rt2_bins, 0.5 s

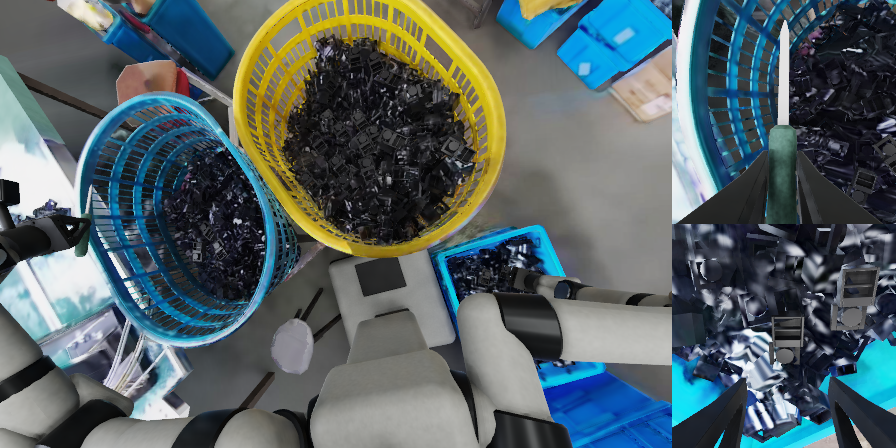R -24 -460 353, 0 0 -100, 54 84 0, 51. L 466 554 881, 43 16 -89, -6 -98 -21, 18. Camera 247 -67 1256, 11 18 -98, -29 -94 -20

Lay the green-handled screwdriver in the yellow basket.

0 128 128 128 128 128 128 106 136 23 129 95 128 60 255
